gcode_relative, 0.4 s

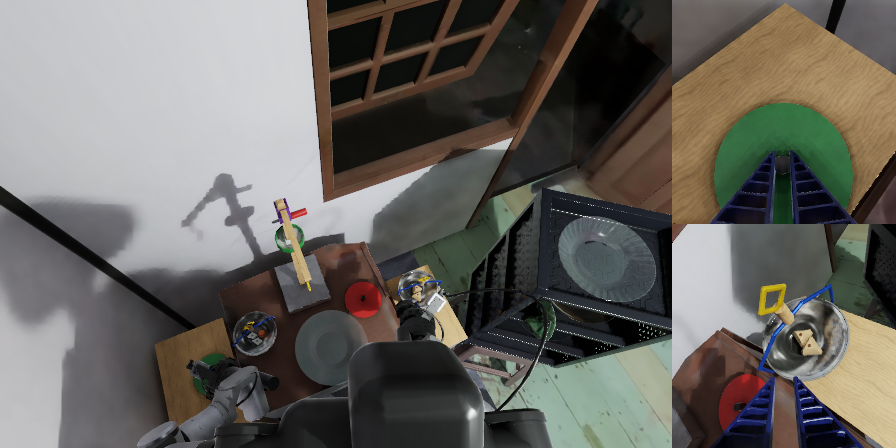R 378 -170 166, 73 -17 -66, -51 -77 -37, 19. L 221 462 27, 29 64 -71, 91 -42 0, 15. Camera 48 59 1342, 46 -1 -89, -4 -100 -1

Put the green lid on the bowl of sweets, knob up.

T1 G91 G1 X5.2 Y53.2 Z-2.3 A-7.1 B0.1 C8.5 S29.4
T2 G91 G1 X0.6 Y0.5 Z32.1 A0.0 B-0.2 C-0.1 S0.0
